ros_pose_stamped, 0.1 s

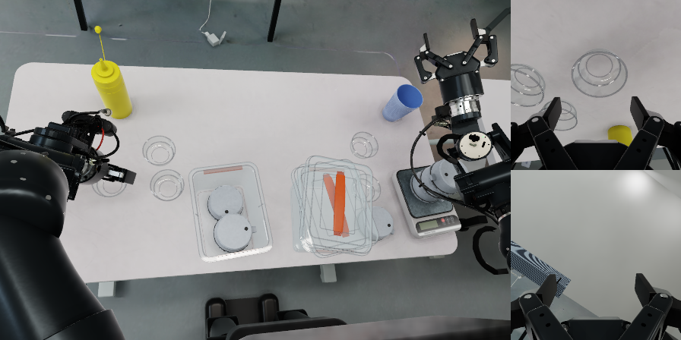R 644 -342 361, 96 13 24, -3 -82 57, 87. L 418 389 79, 23 -9 -97, 29 96 -2, 87. Camera 138 200 851, 34 -18 -92, -7 -98 17
right_pose: {position: {x: 0.6435, y: -0.3416, z: 0.3614}, orientation: {x: 0.574, y: 0.228, z: 0.763, w: 0.192}}
right_gripper: {position: 0.0874}
left_pose: {position: {x: 0.4180, y: 0.3895, z: 0.0788}, orientation: {x: 0.143, y: 0.982, z: -0.028, w: 0.121}}
left_gripper: {position: 0.0867}

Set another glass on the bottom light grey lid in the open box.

left_pose: {position: {x: 0.4168, y: 0.3920, z: 0.0668}, orientation: {x: 0.153, y: 0.981, z: -0.025, w: 0.120}}
left_gripper: {position: 0.0874}
